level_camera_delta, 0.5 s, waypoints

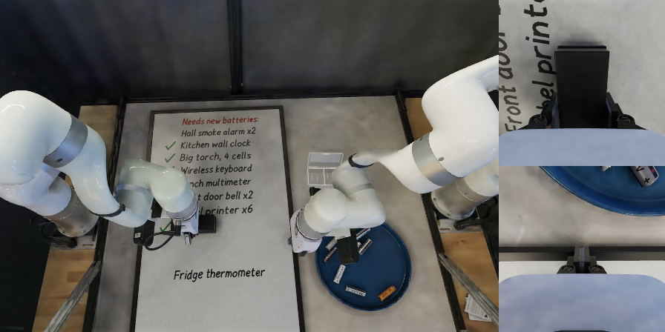R 113 953 229, -15 99 -1, 4 0 -100, 0. L -167 945 276, 0 100 1, 4 1 -100, 44. Camera 979, -1 90 43, 100 1 0

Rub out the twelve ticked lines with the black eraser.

L437499497499500500497
